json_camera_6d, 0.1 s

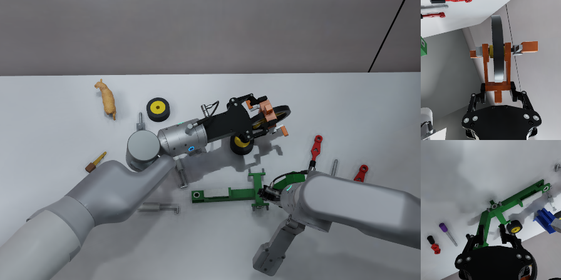R 132 122 1000, -13 12 98, -92 -40 -7, 30. L 106 -55 982, 91 -29 30, -37 -90 23, 44. Camera 1052, 0 -44 -90
{"right": {"position": [0.132, 0.122, 1.000], "rotation": [-0.381, 0.909, -0.166, -0.915, -0.397, -0.072], "gripper": 0.030}, "left": {"position": [0.106, -0.055, 0.982], "rotation": [-0.199, 0.320, 0.926, -0.367, -0.901, 0.233], "gripper": 0.044}}

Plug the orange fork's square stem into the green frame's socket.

{"right": {"position": [0.122, 0.119, 1.007], "rotation": [-0.237, 0.968, -0.086, -0.967, -0.243, -0.076], "gripper": 0.031}, "left": {"position": [0.106, -0.055, 0.983], "rotation": [-0.197, 0.321, 0.926, -0.367, -0.901, 0.234], "gripper": 0.000}}
